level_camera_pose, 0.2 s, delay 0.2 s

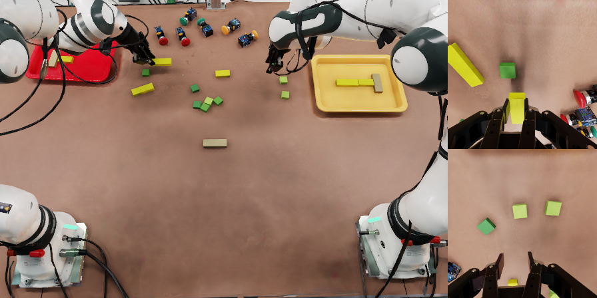R 157 936 759, -25 97 0, -2 0 -100, 44. L -288 953 806, 43 90 2, -4 0 100, 27. Camera 1016, -1 91 41, 100 1 0
R539734440475597500498500400044 L428738452543590502496500600027

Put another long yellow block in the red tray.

R521734442478597500496499400045 L408736451544590499501500600000
